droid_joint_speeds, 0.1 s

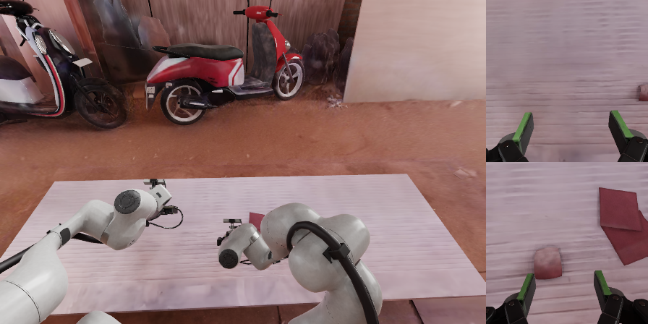R joints -1 13 36 -143 -102 150 129, 442 -30 95, 61 -5 -79, -3 -100 4, 75. L joints -30 -39 25 -156 35 143 -29, 452 271 328, 46 3 -89, 2 -100 -3, 91. Camera -81 -31 1159, 70 -5 -71, -4 -100 2

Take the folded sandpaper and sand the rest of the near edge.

[0.07, 0.13, 0.00, 0.05, -0.20, -0.11, 0.18, 0.17, -0.02, -0.01, 0.02, -0.01, 0.00, 0.01, 0.04, 0.00]
